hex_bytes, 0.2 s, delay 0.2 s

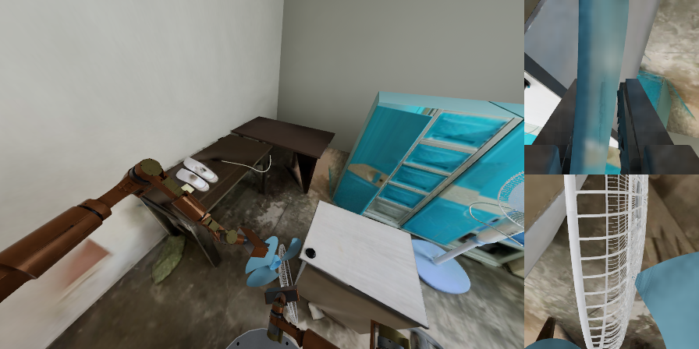R 119 1007 209, 21 90 39, -97 25 -4, 66. L 20 754 340, 68 71 21, -56 31 77, 7. Base. Camera 1459, 0 65 76, 100 0 0

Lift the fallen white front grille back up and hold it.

7E77EE80B8017F97FF371800800800800800800FFF800800800
